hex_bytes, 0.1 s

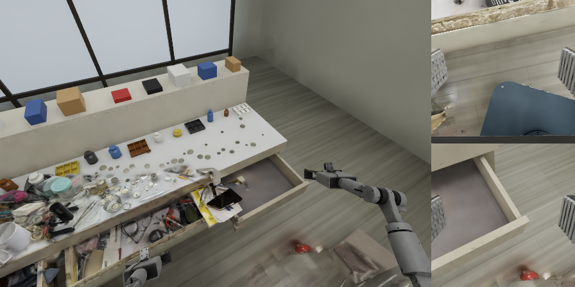R 442 729 537, 1 67 74, 100 -3 1, 81. L -236 863 223, -13 89 44, 96 0 29, 81. Base. Camera 858, 0 72 69, 100 -1 0

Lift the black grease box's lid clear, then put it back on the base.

80080080080080080000080080080080080080000083D7FD7E4
